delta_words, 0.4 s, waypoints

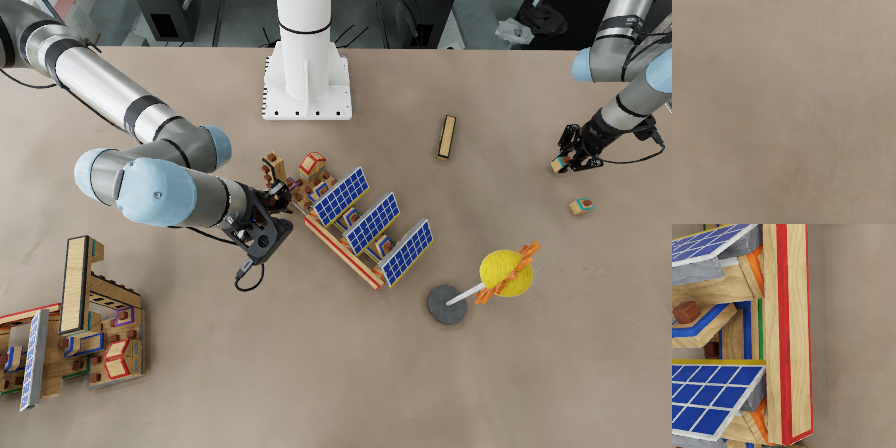R -82 577 295, 36 87 35, -62 50 -60, 31. L 658 668 519, 0 100 0, 16 0 -99, 32. Camera 697, 5 90 43, 100 -5 0

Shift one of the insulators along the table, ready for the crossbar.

R up 1 away 1 tipaway 0 close 1 L right 2 down 12 away 2 tipaway 0 close 32
